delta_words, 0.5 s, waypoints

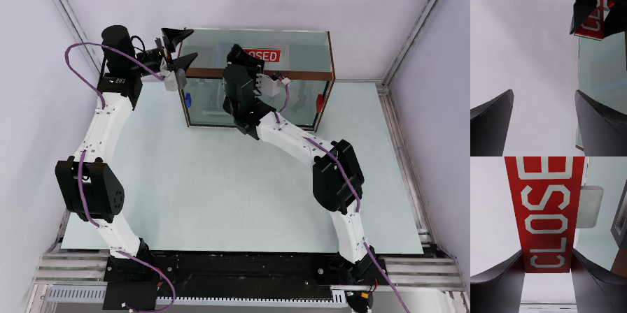R -4 604 694, 24 -1 97, -1 100 1, 42. L -123 540 660, 93 1 37, 7 97 -22, 61. Camera 955, -2 86 51, 100 2 0

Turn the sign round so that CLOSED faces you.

R left 3 down 12 away 1 tipnear 1 close 42 L up 2 tipaway 1 open 1
